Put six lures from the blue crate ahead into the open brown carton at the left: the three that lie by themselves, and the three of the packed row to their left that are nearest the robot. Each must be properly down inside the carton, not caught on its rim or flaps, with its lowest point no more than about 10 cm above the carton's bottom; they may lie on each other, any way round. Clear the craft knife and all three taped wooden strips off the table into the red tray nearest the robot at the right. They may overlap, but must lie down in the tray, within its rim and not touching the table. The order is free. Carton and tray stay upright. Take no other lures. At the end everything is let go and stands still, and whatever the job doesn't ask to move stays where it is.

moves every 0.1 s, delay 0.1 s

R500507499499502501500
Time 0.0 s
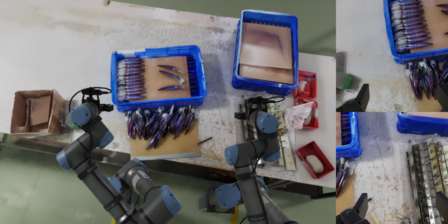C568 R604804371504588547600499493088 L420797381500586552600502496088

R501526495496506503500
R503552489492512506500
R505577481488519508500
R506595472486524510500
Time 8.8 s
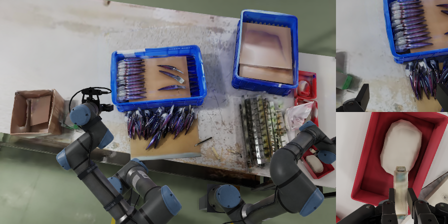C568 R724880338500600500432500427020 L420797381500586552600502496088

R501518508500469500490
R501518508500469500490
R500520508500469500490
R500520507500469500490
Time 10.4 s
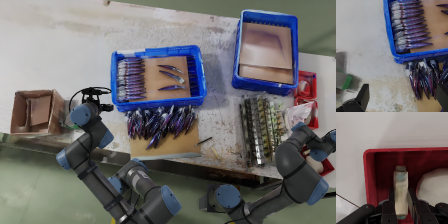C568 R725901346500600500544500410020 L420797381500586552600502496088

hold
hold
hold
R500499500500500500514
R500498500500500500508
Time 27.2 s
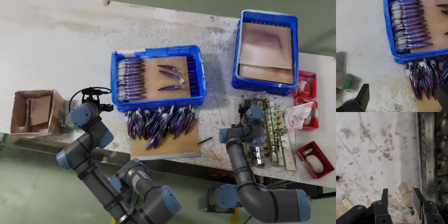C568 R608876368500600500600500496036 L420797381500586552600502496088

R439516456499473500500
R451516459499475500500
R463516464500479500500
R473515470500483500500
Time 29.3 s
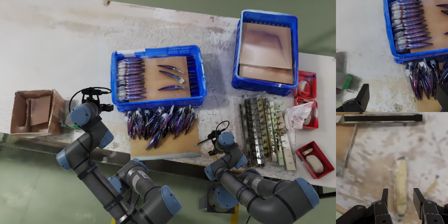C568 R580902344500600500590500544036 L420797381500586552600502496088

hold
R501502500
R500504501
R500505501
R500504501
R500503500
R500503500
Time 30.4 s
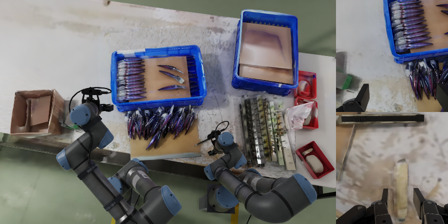C568 R580904345500600500590500544036 L420797381500586552600502496088

R500504501
R500503501
hold
R500502500
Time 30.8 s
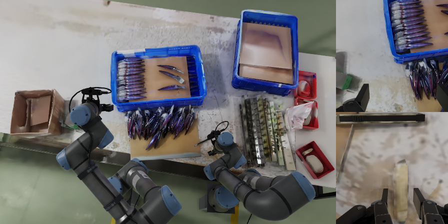C568 R580905345500600500590500544036 L420797381500586552600502496088

R500503500
R501503500
R501502500
hold
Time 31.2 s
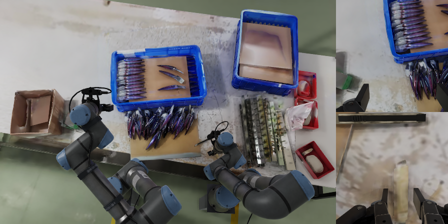C568 R580906345500600500590500544036 L420797381500586552600502496088

hold
hold
hold
R500501500500500500465
R500501500500500500465
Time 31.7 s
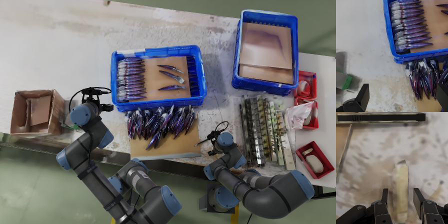C568 R580906345500600500590500544035 L420797381500586552600502496088

R500500500500500500466
R500500500500500500481
R500500500500500500481
R500500500500500500481
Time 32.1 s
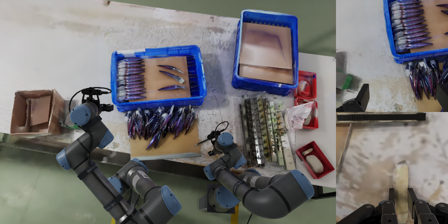C568 R580906345500600500590500544020 L420797381500586552600502496088

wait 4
R500498500
R500496500
R500492500
R499489501
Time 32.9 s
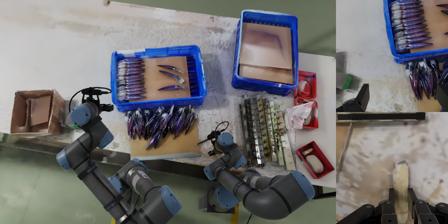C568 R580905344500600500590500544020 L420797381500586552600502496088

R499487501
R499487501
R499488501
R499488501
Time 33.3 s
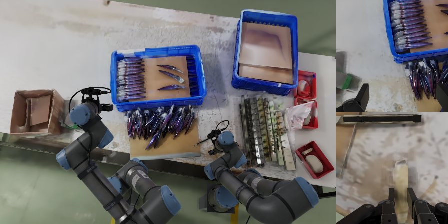C568 R580901344500600500590500544020 L420797381500586552600502496088

R499492501
R499496501
hold
hold
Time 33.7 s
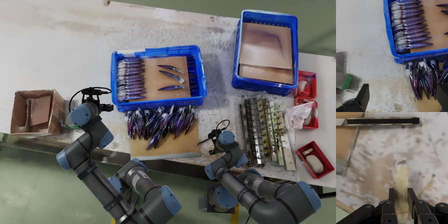C568 R580899345500600500590500543020 L420797381500586552600502496088

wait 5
R501498502500501500490
R505496508500505500490
R512492516500509500490
R521488525500514500490
R530484532500518500490
R540482539500522500490
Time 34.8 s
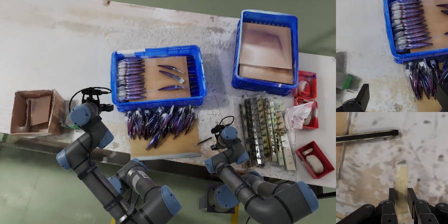C568 R585895352500600500595500532020 L420797381500586552600502496088

R552481542499525500490
R566482544499528500490
R581483541499530500490
R594485536500532500490
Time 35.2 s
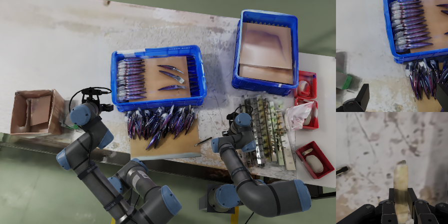C568 R608888370500600500600500495020 L420797381500586552600502496088

R607486527500532500490
R617489516500533500490
R625492503500533500490
R628496488499533500490
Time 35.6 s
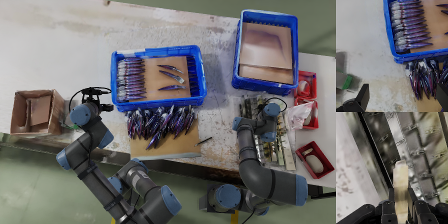C568 R644883378500600500592500460020 L420797381500586552600502496088

R627499473499531500490
R622502461499529500490
R613504451500527500490
R601505446500525500490
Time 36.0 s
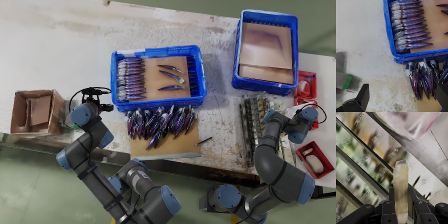C568 R689883369500600500570500428020 L420797381500586552600502496088

R585505445500521500490
R567505450500517500490
R549505459500513500490
R529504474500508500490
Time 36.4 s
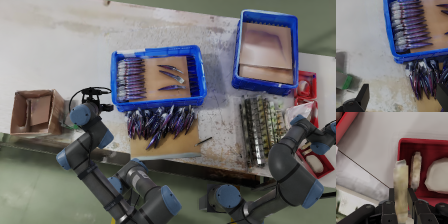C568 R720884351500600500549500413020 L420797381500586552600502496088

R512502488499503500490
R502501497
hold
hold
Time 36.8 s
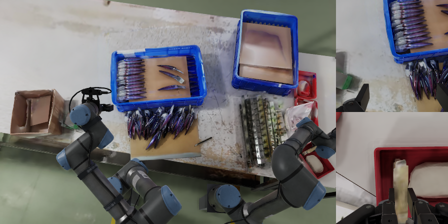C568 R725885346500600500545500411020 L420797381500586552600502496088

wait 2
R500516500
R500543500
R500555499
R499536499
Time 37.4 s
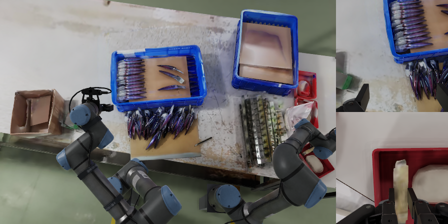C568 R725894346500600500545499411020 L420797381500586552600502496088

R499511499
hold
hold
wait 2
R500499500501500500514
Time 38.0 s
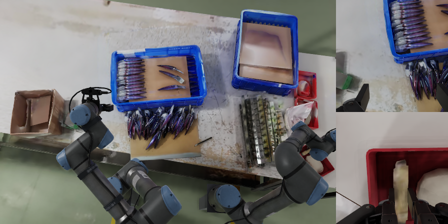C568 R725900346500600499545499411020 L420797381500586552600502496088

R500498500501500500509
R500492500500500500509
R500487500
R501483500500500500506
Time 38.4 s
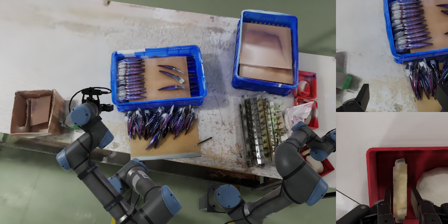C568 R724899346500600500545500411029 L420797381500586552600502496088

R501483501501500500507
R501483501501500500507
R501483501
R501483500
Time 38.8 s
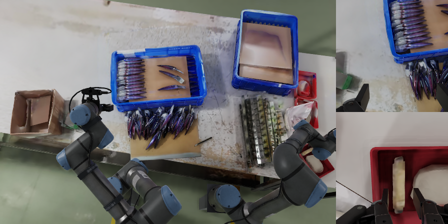C568 R725893346500600500545500411035 L420797381500586552600502496088

R500482500
R500488500
R500494501
hold
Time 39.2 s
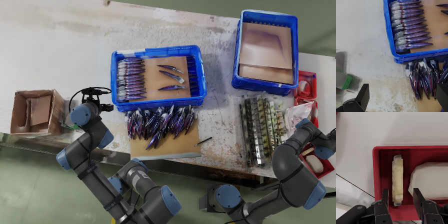C568 R725888346500600500545500411035 L420797381500586552600502496088

hold
R497499505
R486498516
R469496532
R450494547
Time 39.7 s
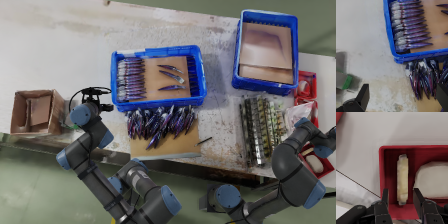C568 R720887351500600500545500411035 L420797381500586552600502496088

R433492558
R416491564
R400491565
R387492561
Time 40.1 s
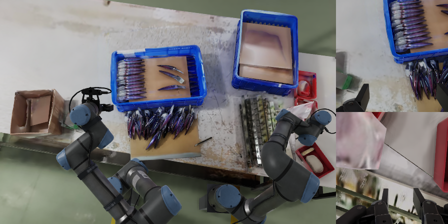C568 R696884370500600500545500411035 L420797381500586552600502496088

R377493552499501500500
R370494540
R367495526
R367498512
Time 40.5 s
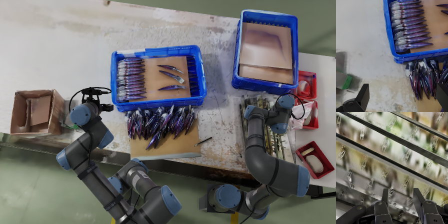C568 R651881387500600499544500410035 L420797381500586552600502496088

R372500499
R381502486
R391503476
R404505468
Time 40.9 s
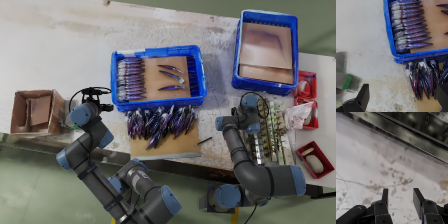C568 R605881386500600499544499410035 L420797381500586552600502496088

R417506465
R431507463
R445507466501501500500
R459507470
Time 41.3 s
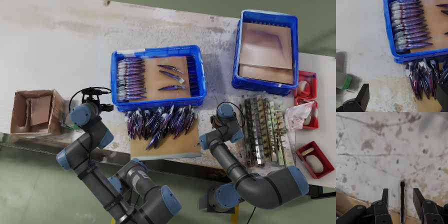C568 R575883373500600500544500410035 L420797381500586552600502496088

R472506477
R483504485
R493502494
R499501498
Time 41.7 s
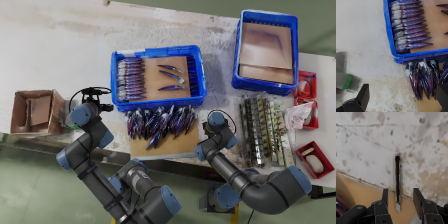C568 R565885365500600500543500410035 L420797381500586552600502496088

hold
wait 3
R499511501
R496535501
R495555498
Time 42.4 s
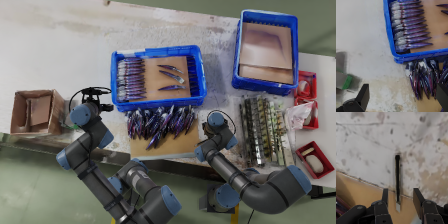C568 R564889366500600501543501410035 L420797381500586552600502496088

R497551495
R499527496
R500507499
hold
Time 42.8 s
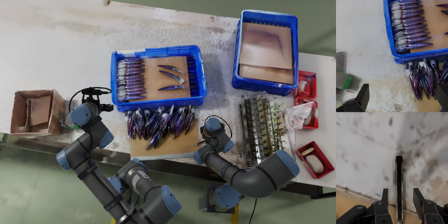C568 R564902364500600500543500410035 L420797381500586552600502496088

hold
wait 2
R500503500500500500488
R500506500500499500488
R499509500500499500489
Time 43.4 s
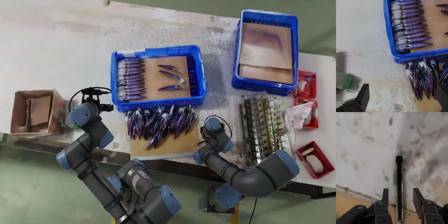C568 R564902364500600500543500410029 L420797381500586552600502496088

R500510500499498500500
R500508499
R500506499
R499503500
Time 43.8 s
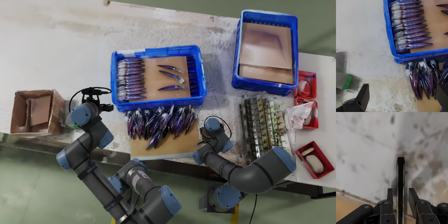C568 R563905365500600500545500411023 L420797381500586552600502496088

R500503499
R500501499500500500477
R500500499500500500477
R500500499500500500478
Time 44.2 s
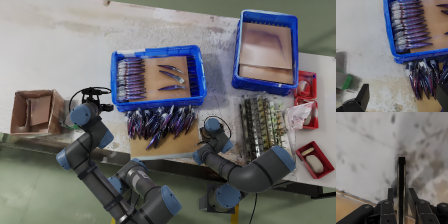C568 R563906365500600500545500411017 L420797381500586552600502496088

R500500499500500500490
R500500499500500500490
R500500500500500500490
R500498500
R500496500
R500492500
R500489501
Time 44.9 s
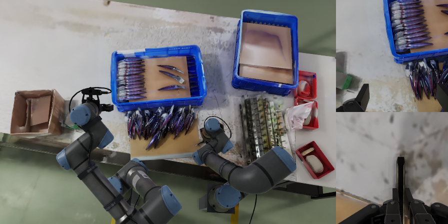C568 R564905364500600500545500411011 L420797381500586552600502496088

R500486501
R500486501
R499486501
R499487501
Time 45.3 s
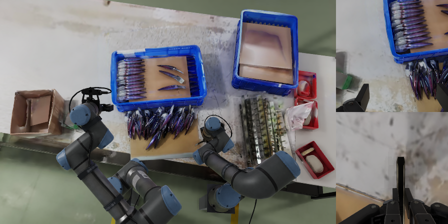C568 R564900364500600500545500411011 L420797381500586552600502496088

R499486501
R500486501
R500491501
R499496501
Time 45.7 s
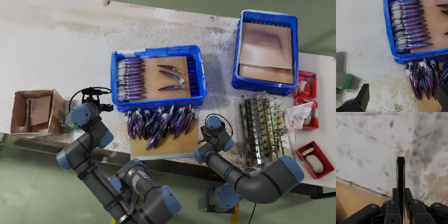C568 R564896364500600500545500411011 L420797381500586552600502496088

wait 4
R502499502
R508498507500502500490
R517496515500504500490
R527494523500507500490
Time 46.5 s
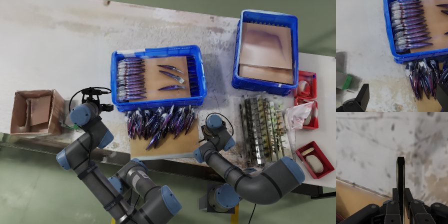C568 R565895366500600500544500410011 L420797381500586552600502496088

R539493530500508500490
R551491534500510500490
R564491536500512500490
R575490535500513500490
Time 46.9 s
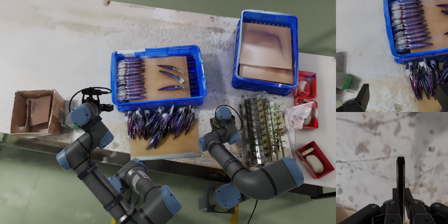C568 R583891379500600500532500405011 L420797381500586552600502496088

R588490532500514500490
R600490527500515500490
R612491518500516500490
R621493507499516500490
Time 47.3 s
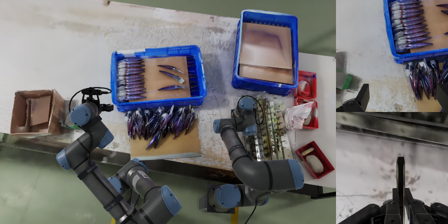C568 R612888389500600500516500401011 L420797381500586552600502496088

R627493494499516500490
R630495481500516500490
R630495467500516500490
R627497454500515500490
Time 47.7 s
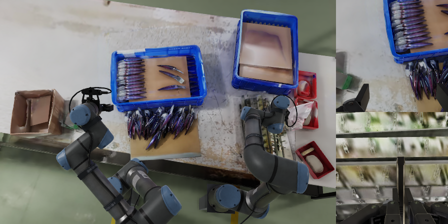C568 R659886387500600500495500400011 L420797381500586552600502496088

R620498444500515500490
R609500436500514500490
R597500431500513500490
R584500430500511501490
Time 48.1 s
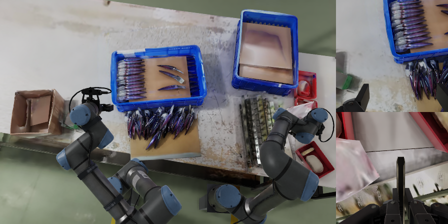C568 R702885367500600500477500403011 L420797381500586552600502496088

R569501434500510501490
R553502444500508500490
R538501457500506500490
R523501473500503500490
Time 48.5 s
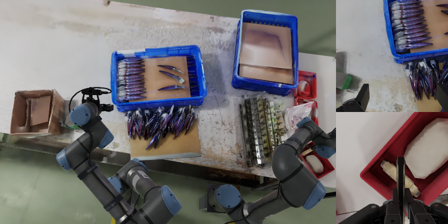C568 R728885343500600500464500407011 L420797381500586552600502496088

R510500487
R502501496
hold
hold
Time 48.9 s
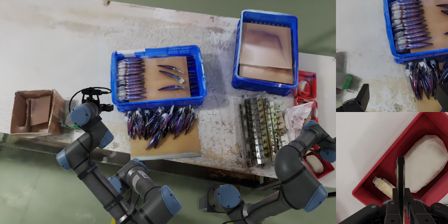C568 R731885340500600500463500407011 L420797381500586552600502496088

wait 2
R500515500
R500540501
R499551500
R499534499
R499511500
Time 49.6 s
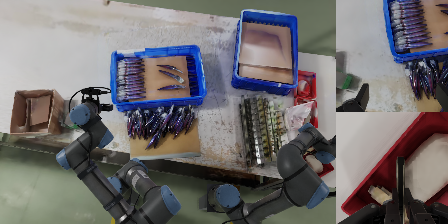C568 R731897340500600500463500407011 L420797381500586552600502496088

hold
hold
hold
R499500500500500500514
R499499500500500500508
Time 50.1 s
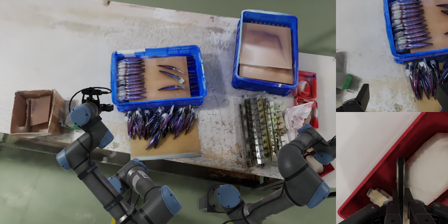C568 R731899340500600500463500407011 L420797381500586552600502496088

R499493500500500500508
R500486500
R500482500500500500517
R501482500500500500517
